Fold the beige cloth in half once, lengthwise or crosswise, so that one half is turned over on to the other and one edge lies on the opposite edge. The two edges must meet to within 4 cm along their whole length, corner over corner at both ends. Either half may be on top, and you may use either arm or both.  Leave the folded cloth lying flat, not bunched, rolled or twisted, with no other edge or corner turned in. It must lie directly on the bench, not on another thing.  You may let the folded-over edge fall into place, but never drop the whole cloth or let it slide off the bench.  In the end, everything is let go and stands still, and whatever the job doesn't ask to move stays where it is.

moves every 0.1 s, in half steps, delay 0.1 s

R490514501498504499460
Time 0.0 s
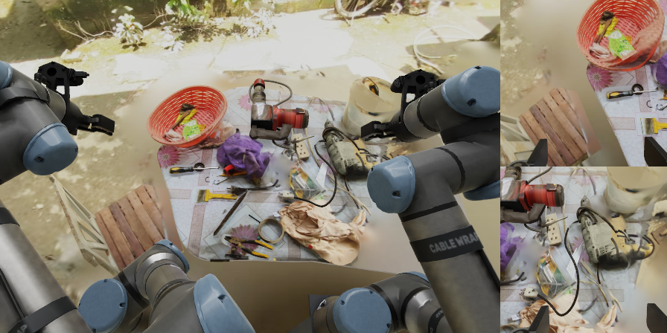C555 R583643366503589546600498496087 L401644371503589545600499497087

R479528499494506500460
R456556499489512499460
R437582498485518498490
R413612499478526496462
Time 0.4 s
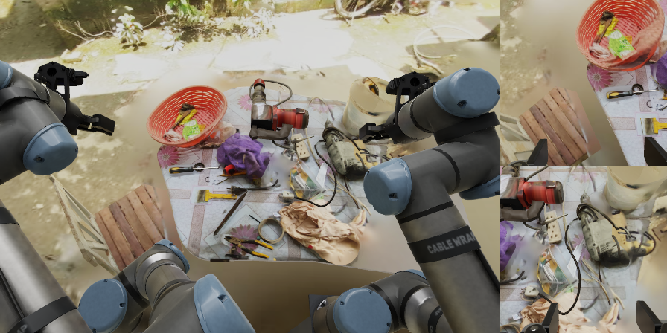C555 R581646366504590544600498494065 L401644371503589545600499497087

R396638497474532495478
R383656497469536494488
R377670496467538492488
R377678496465540493500
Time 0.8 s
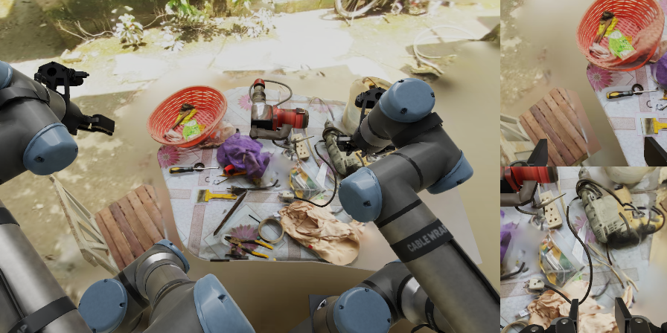C555 R569662366510594533598496482035 L401644371503589545600499497087

R377684496464540491500
R382688495464540491500
R386692494465540493500
R395696494465542493500
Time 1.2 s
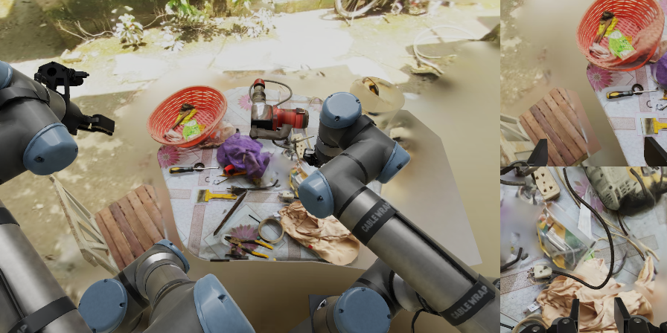C555 R556680366517597519595490469035 L401644371503589545600499497087

R400700492465542493500
R411698493467540492500
R422698494469536494500
R436684495474528495500
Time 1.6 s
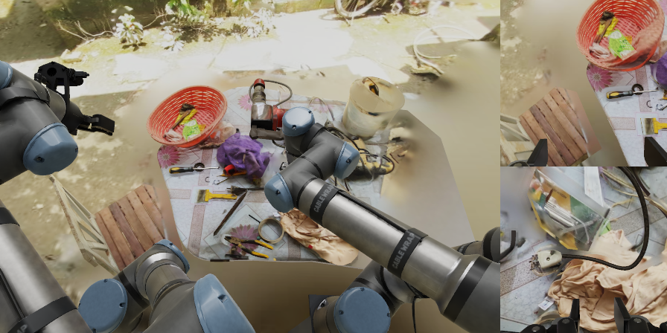C555 R542707365522598500587481454035 L401644371503589545600499497087

R449670495480522495500
R460646497485516498500
R468626496489514497500
R476598496491510498500
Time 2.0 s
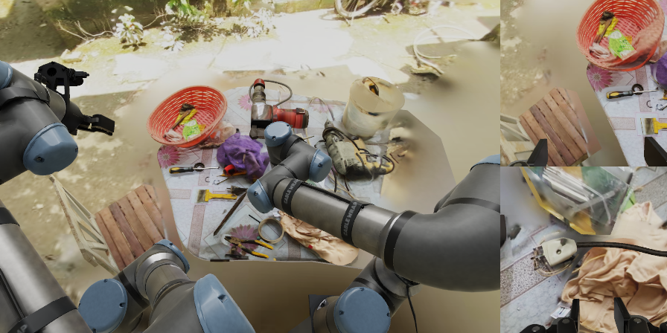C555 R536725365523597489582475448035 L401644371503589545600499497087

R482576497494508500500
R489550497
R493530498
R498516499
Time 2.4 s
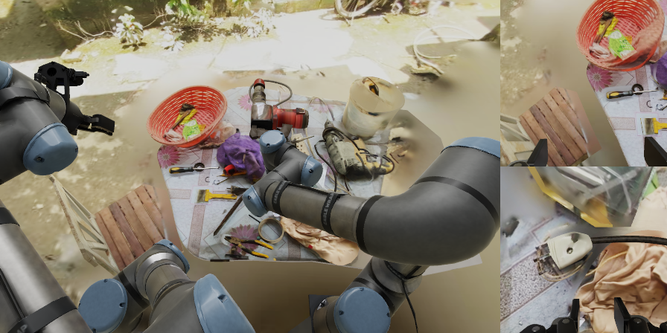C555 R533737365523596485579473446035 L401644371503589545600499497087

R500508500
hold
hold
hold
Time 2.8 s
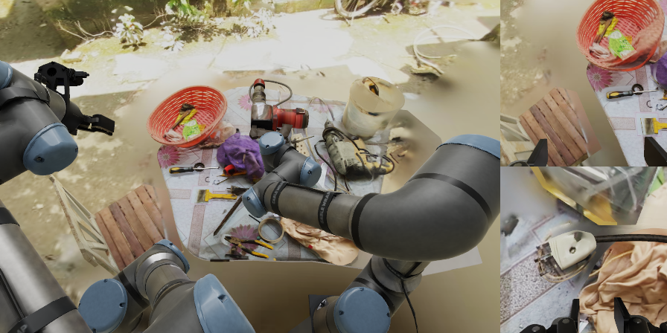C555 R532739365522596484579472445035 L401644371503589545600499497087

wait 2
R498500501
R498502499
R496504499
R496506499500502500500
R494506500
R494506500
R494506500
R494506500500504500500
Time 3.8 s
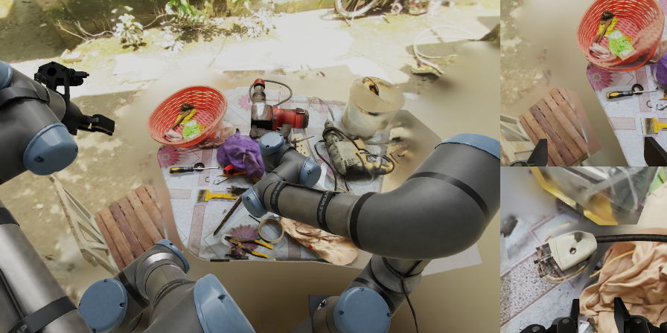C555 R532739365522596484579472445035 L401644371503589545600499497087

R494506500
R494506500
R492506502
R492506502
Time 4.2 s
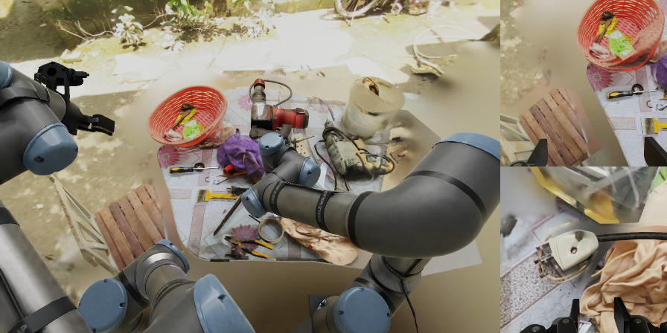C555 R532740364522596483578472444035 L401644371503589545600499497087

R494506502
R494506502
R496506501
R496506501
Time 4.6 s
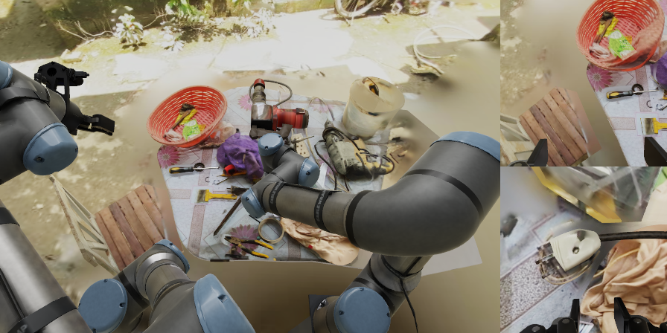C555 R532741365522596483578472443035 L401644371503589545600499497087

R496506501
R498508499
R498506499
R498506499
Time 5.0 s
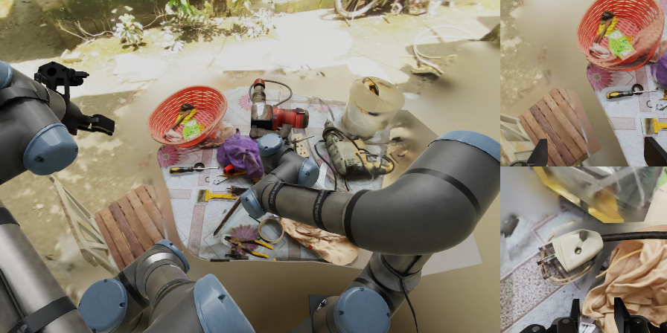C555 R531742365522596483578472443035 L401644371503589545600499497087

R498506499
R498506501
R498506501
R498506501
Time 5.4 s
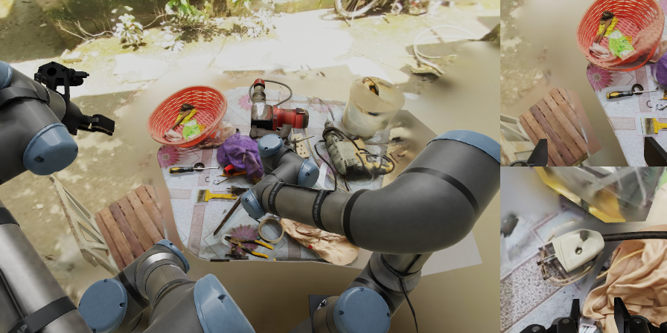C555 R531742365522596483578472443035 L401644371503589545600499497087

R498506501
R498506499
R498506499
R498506499
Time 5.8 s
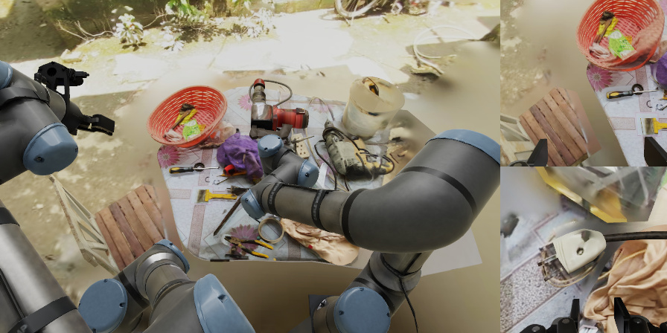C555 R531743365522596483578472443035 L401644371503589545600499497087

R498506499
R498506499
R498506501
R498506501
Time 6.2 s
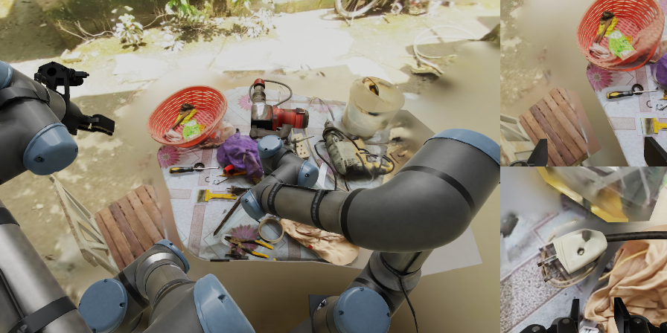C555 R531744365522596483578472443035 L401644371503589545600499497087

R498506501
R498506501
R499506498
R499506498
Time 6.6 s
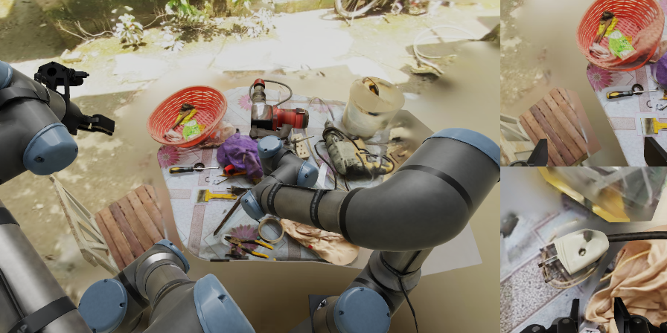C555 R531744365522596483578472443035 L401644371503589545600499497087

R499506498
R500500500
hold
hold
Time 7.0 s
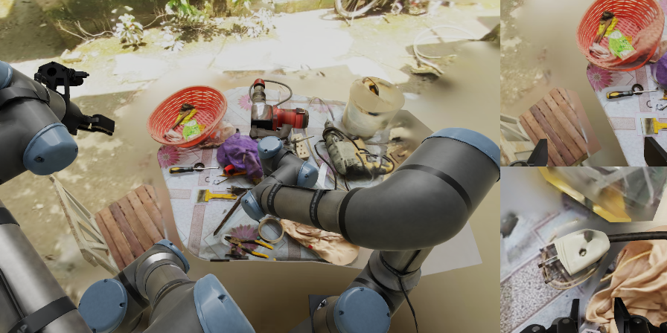C555 R531745365522596483578472443035 L401644371503589545600499497087

R500496500
R500494500
R499494502
R499494502500500500464
R499496502500500500464
R497496503501500502464
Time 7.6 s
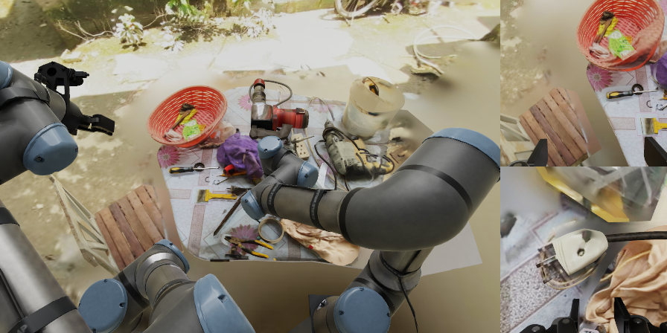C555 R532744365522596483578472443035 L401644371503589545600499497087

R499496502
R497496503501500502479
R497498503502500501482
R496498501502500499482
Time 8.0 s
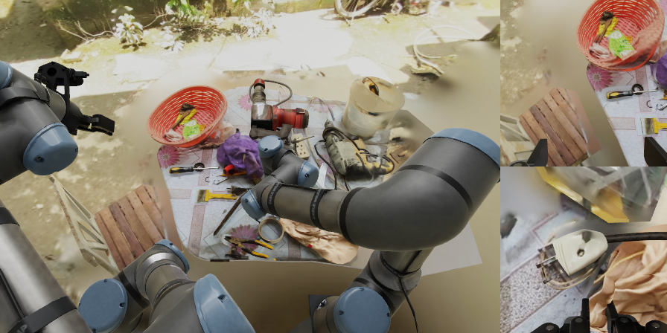C555 R532744365522596483578472443018 L401644371503589545600499497087

R498498501502500499482
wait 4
R498490501504500505490
R496480501508500512490
R495464495517496524490
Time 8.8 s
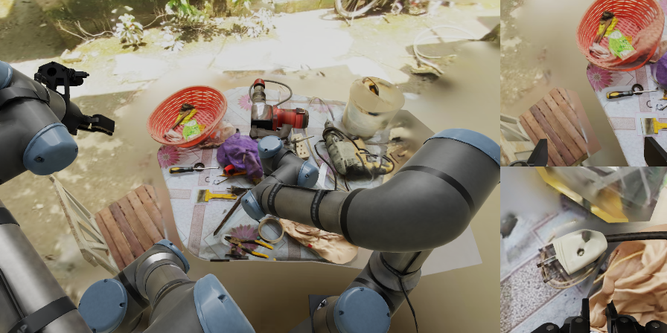C555 R531744365522596484578473443017 L401644371503589545600499497087

R493448489524492535490
R493434475529486544490
R494424462532480549490
R495440466525484539490
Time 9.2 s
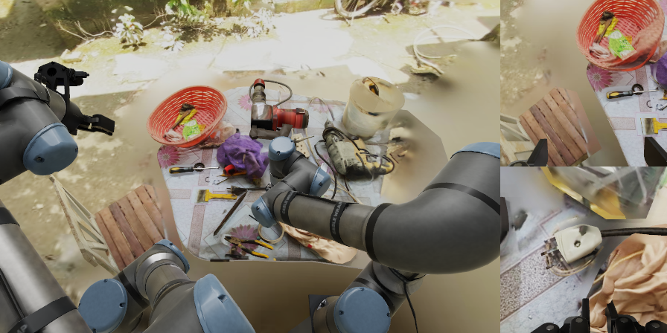C555 R531738364510599493582488444017 L401644371503589545600499497087

R497458474518488528490
R498476486511492516490
R500488492506496509490
R499494498
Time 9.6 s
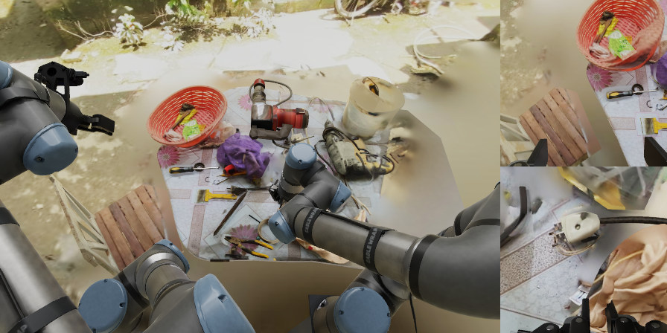C555 R530732360497600502585504448017 L401644371503589545600499497087

hold
hold
hold
hold
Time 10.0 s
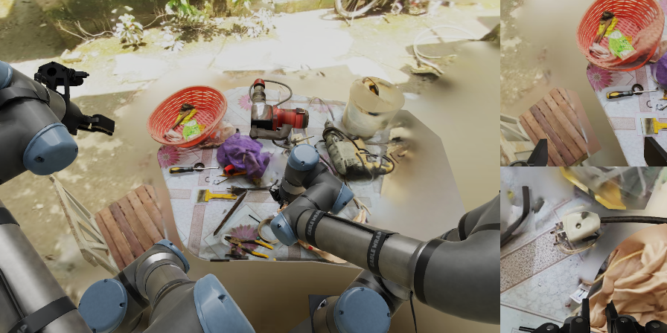C555 R530732360495600503586506449017 L401644371503589545600499497087

R505480496509500516490
R512460491519500532490
R522434483531502554490
R533416478542502571490
R546404471549502582490
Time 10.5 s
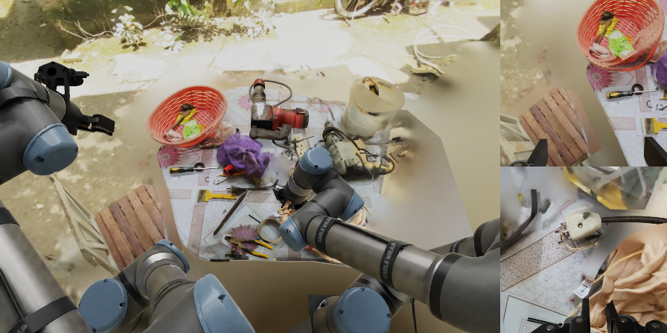C555 R531728359484598509584519449017 L401644371503589545600499497087

R558398463555500589490
R572400453558500592490
R583404446559500594490
R597414438561500593490
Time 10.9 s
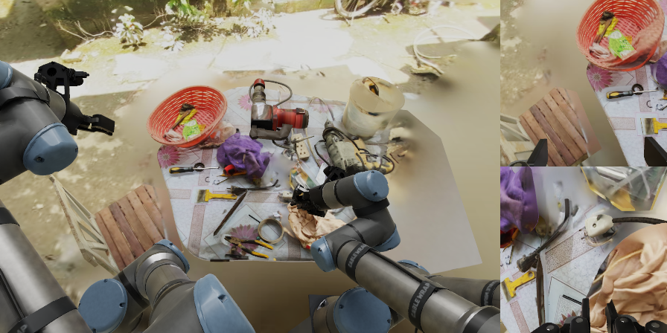C555 R537717356450582529569557457017 L401644371503589545600499497087

R610424431560500591490
R623440425560502591490
R634454422560502591490
R619476434550502576490
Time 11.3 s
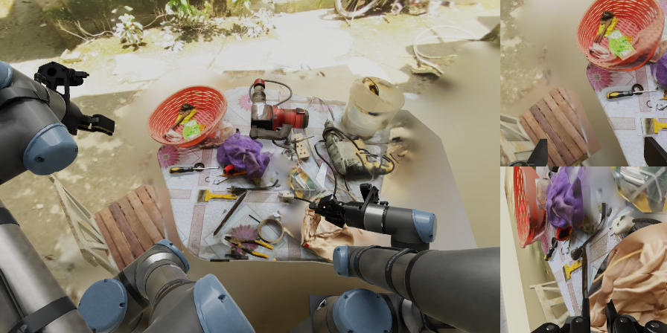C555 R550708349424549544541587474017 L401644371503589545600499497087

R602488447539504560490
R581494463531506543490
R568510483521508530490
R557522495514506519490
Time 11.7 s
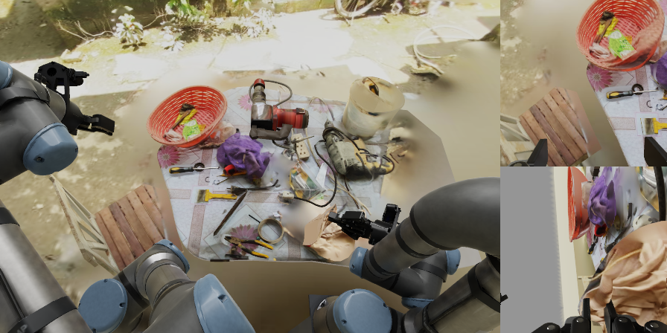C555 R562707341415519549516598490016 L401644371503589545600499497087

R548528499510502514490
R538522496508502512490
R529506486508500512490
R521490478508500512490
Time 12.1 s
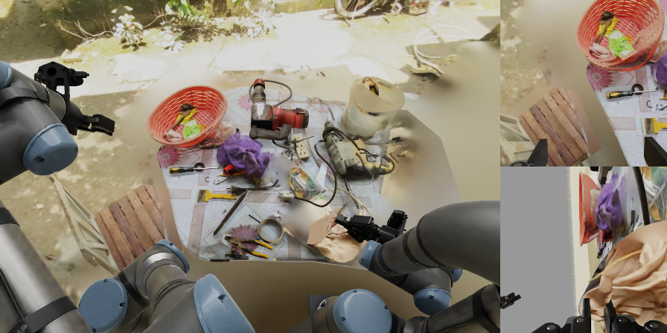C555 R567710341415511551510599494016 L401644371503589545600499497087

R529502471508500514490
R533502468511502516490
R553522461512502522490
R559538457512502520490
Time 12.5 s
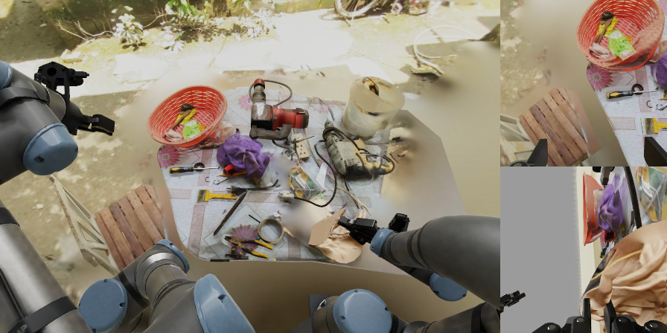C555 R570712340414508551506600496016 L401644371503589545600499497087

R565552457512502520490
R560552461511502518490
R554548469511502516490
R535532478507502511521
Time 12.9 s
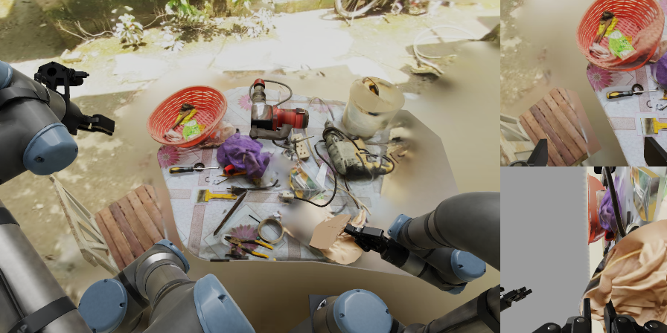C555 R576717335414501551501600499015 L401644371503589545600499497087

R523520487504500507521
R529508484497500497521
R537498477493500489521
R554482469482500474511
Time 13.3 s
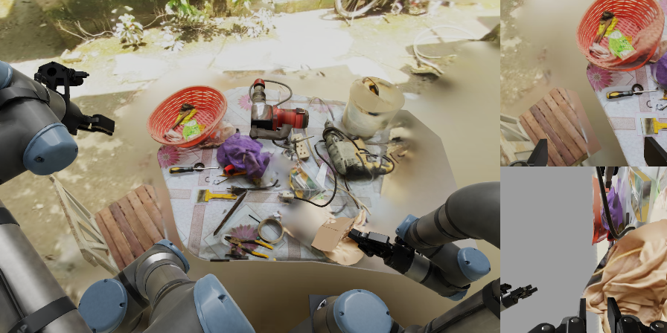C555 R580720333414497552498600501029 L401644371503589545600499497087

R568466459475500461500
R569462458463500442491
R568462459455502427491
R552482469448502415478
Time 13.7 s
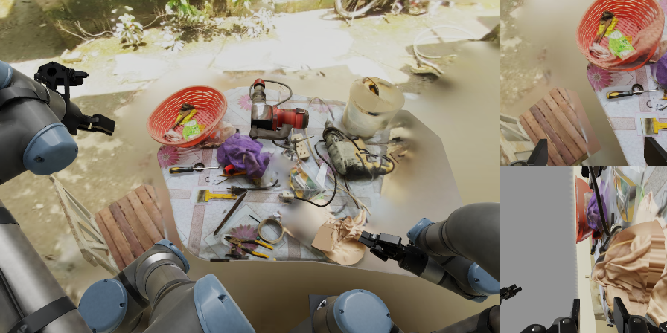C555 R587717329415514550512599493034 L401644371503589545600499497087

R538500479446504409479
R525520491446506409472
R515534500449506412473
R509530504464506435485
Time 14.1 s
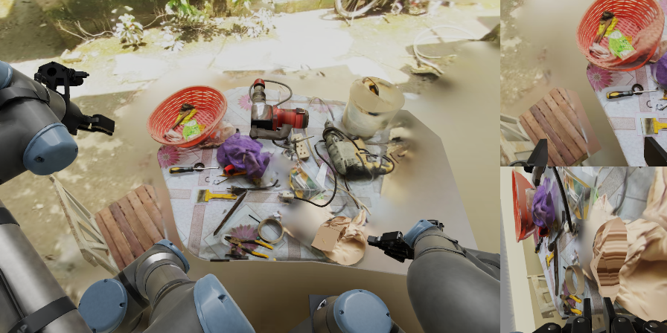C555 R591716325426554541546584473014 L401644371503589545600499497087

R508520506478506456487
R505512505489504476500
R503506503494502487500
R502502501496500495500
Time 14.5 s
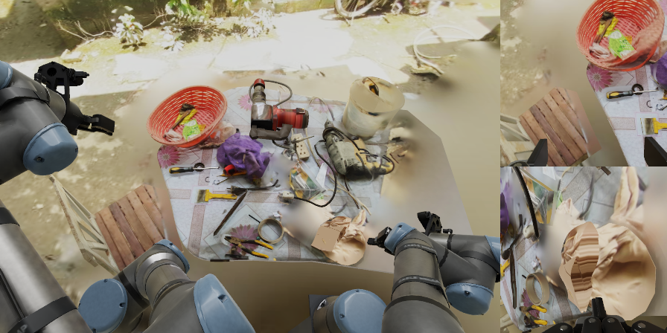C555 R592719326441573535562569462000 L401644371503589545600499497087

hold
hold
hold
hold
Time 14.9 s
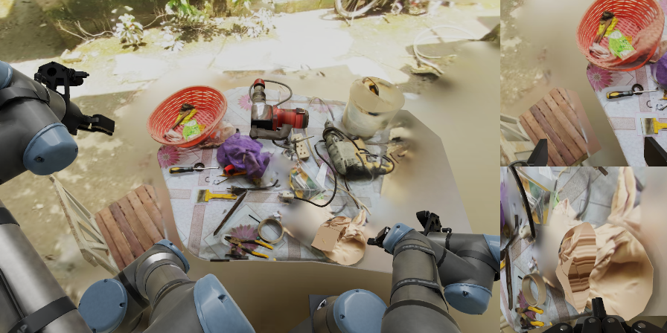C555 R592720326442574535563567462000 L401644371503589545600499497087

hold
hold
hold
hold
R499520498493504489535
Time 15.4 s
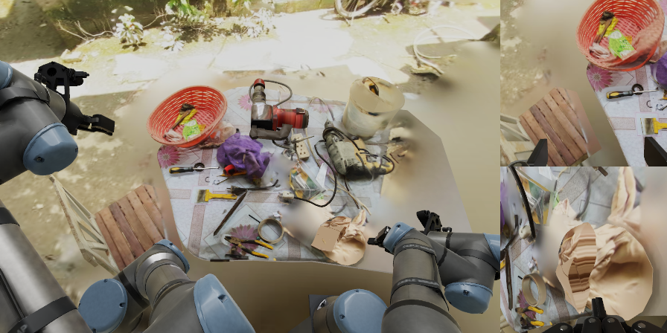C555 R592719326442574534563567462000 L401644371503589545600499497087

R501536496486506479535
R504564493475510461535
R506586490467512449535
R508594490463512442520
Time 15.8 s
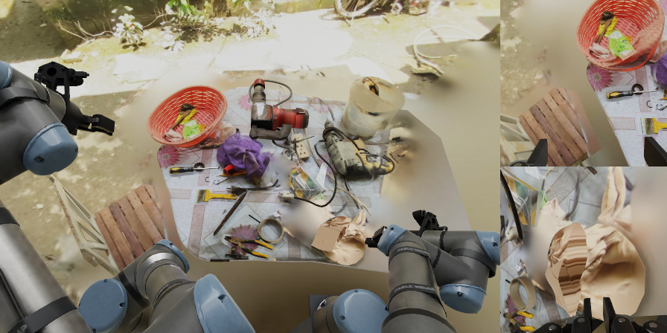C555 R592723325449580531568560457022 L401644371503589545600499497087

R510594491463514442505
R509578494470512450500
R509564494476510459500
R505542496484506471500
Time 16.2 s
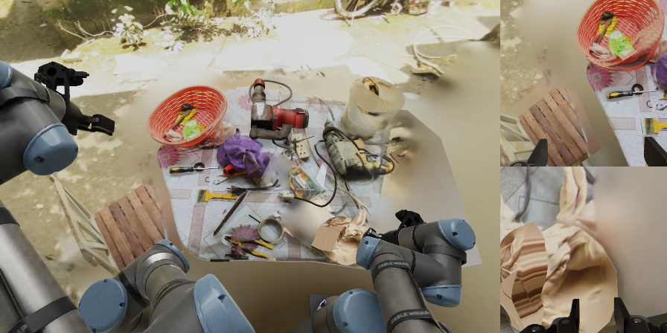C555 R593734324470594519576535446035 L401644371503589545600499497087

R503526497491504482500
R501514498495502491500
R501508498
R499504498
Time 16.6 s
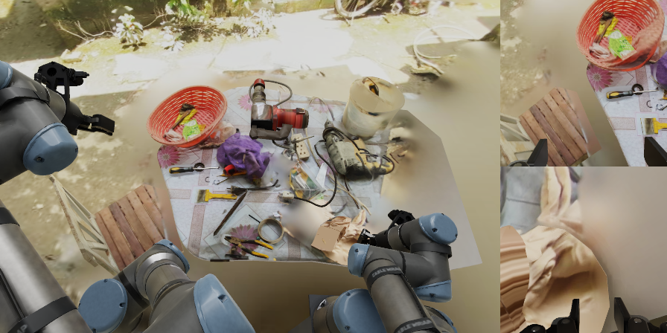C555 R594738324480597514578525443035 L401644371503589545600499497087

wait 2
R499504498
R499506498
R499508498
R499508498
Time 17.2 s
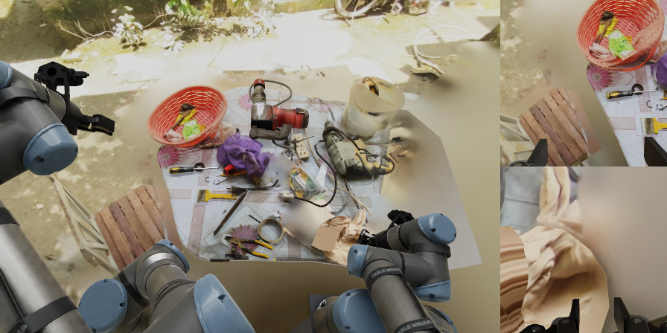C555 R594739324480597514578524443035 L401644371503589545600499497087

R500508500
R500508500
R500508500
R499508498
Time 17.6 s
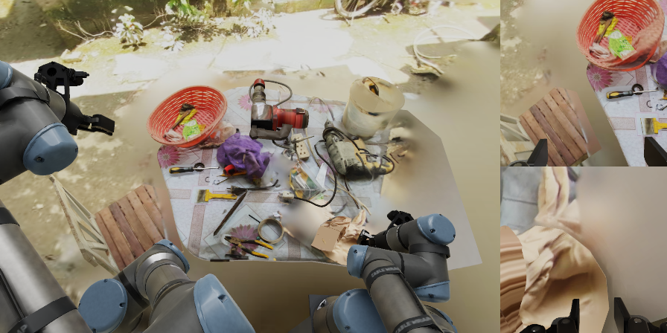C555 R594739324480597514578524443035 L401644371503589545600499497087

R499510498
R499510498
R499510498
R499508498
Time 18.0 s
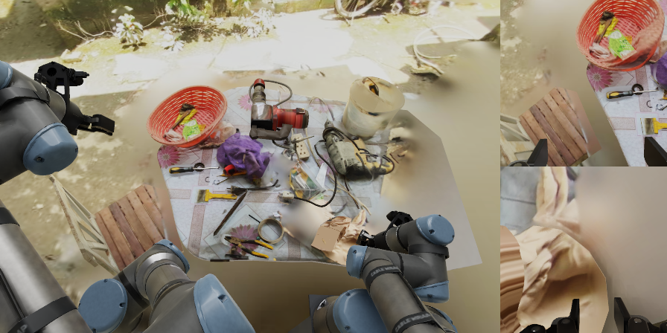C555 R593740324480597514578525443035 L401644371503589545600499497087

R499508498
R499508498
R500508500
R500510500
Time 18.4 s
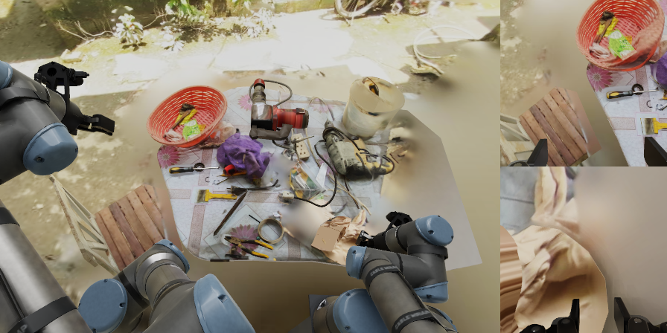C555 R593741324480597514578525443035 L401644371503589545600499497087

R500510500
R501508498
R501508498
R501506498
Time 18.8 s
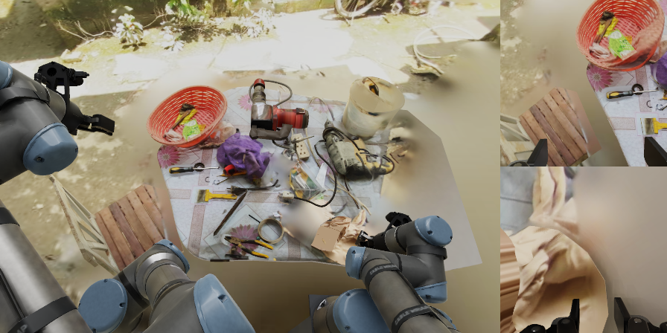C555 R593742324480597514578524443035 L401644371503589545600499497087

R499506498
R499506498
R499506498
R499506498
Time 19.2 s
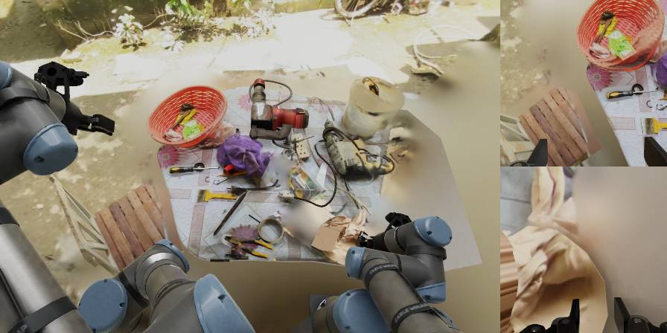C555 R594743324480597514578525443035 L401644371503589545600499497087

R499508498
R499508498
R499508498
R499506498
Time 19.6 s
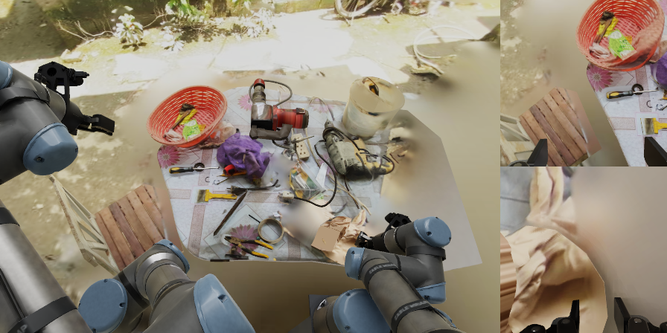C555 R593744324480597514578525443035 L401644371503589545600499497087

R499506498
R500500500
hold
hold
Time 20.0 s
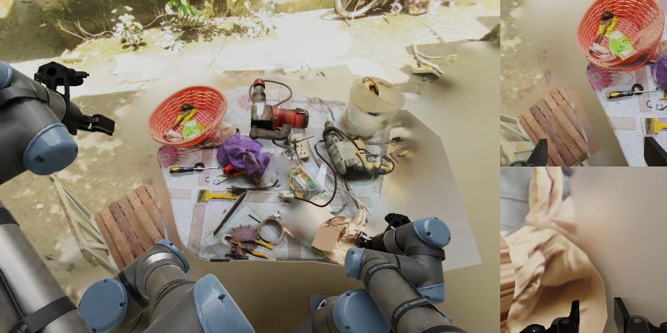C555 R593744324480597515578525443035 L401644371503589545600499497087

hold
R500500500500500500464
R500500500500500500464
R500500500500500500464
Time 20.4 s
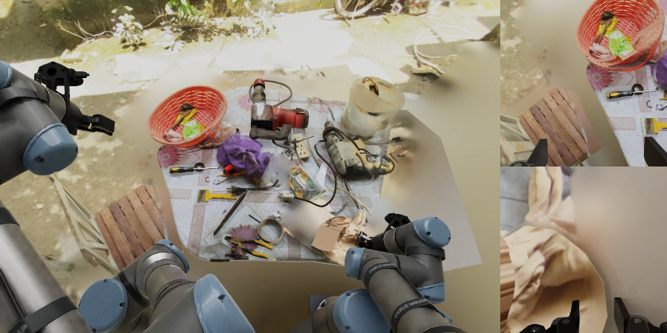C555 R593744324480597514578524443035 L401644371503589545600499497087

hold
R500500500500500500480
R500502500500500500488
R500500500500500500488
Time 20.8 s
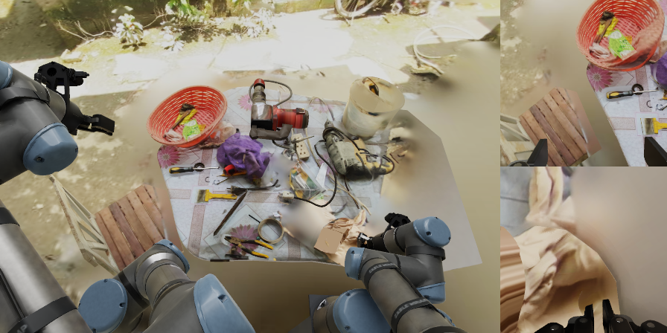C555 R593744324480597514578524443012 L401644371503589545600499497087

R500500500500500500488
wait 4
R500492500496500495490
R502484499492500488490
R500464500483500478490
R499448502476500467490
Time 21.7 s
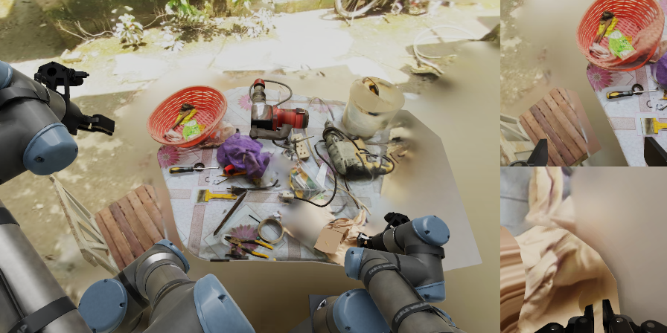C555 R593744324481597513578523442012 L401644371503589545600499497087

R493434506470500458490
R488422509466500453490
R490436509473500462490
R491454506482500472490
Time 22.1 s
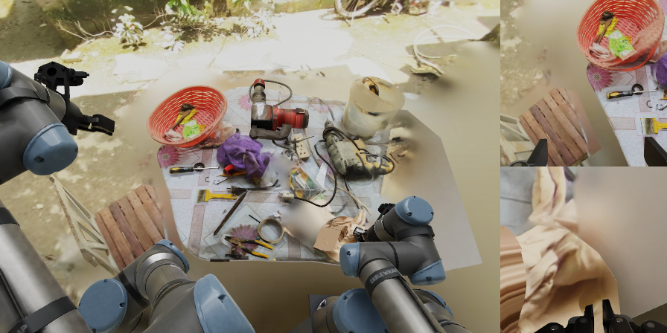C555 R593736324497600501580503441012 L401644371503589545600499497087

R495472505491500484490
R497486503495500491490
R499492502
hold
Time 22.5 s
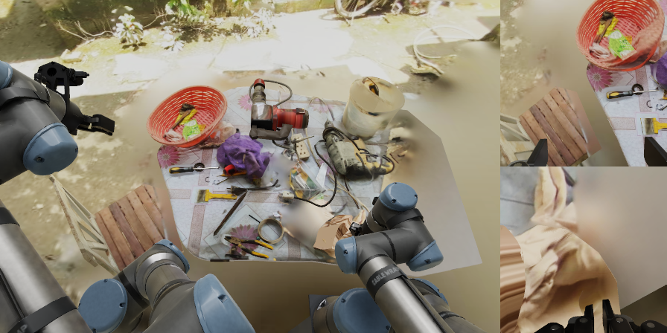C555 R592732325506600495580492441011 L401644371503589545600499497087

hold
hold
hold
hold
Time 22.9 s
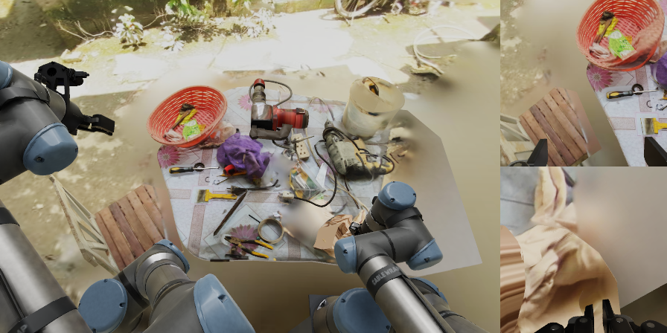C555 R592732325507600495580491441011 L401644371503589545600499497087

R496482501496500493490
R492464502491500488490
R487434506483500476490
R484410509476500467490
R482394517474488459490
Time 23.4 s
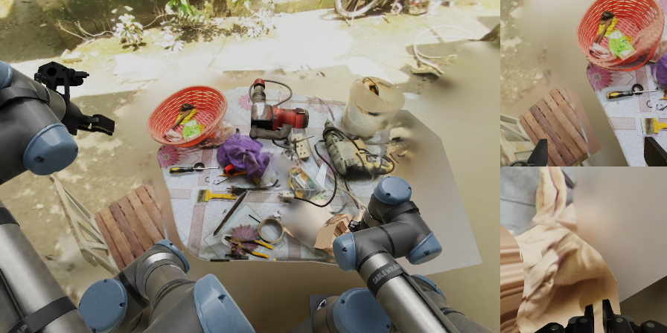C555 R591728326512599491580485441011 L401644371503589545600499497087

R482384526475478455490
R483380536477464452490
R484380546479452452490
R481380551481446453490
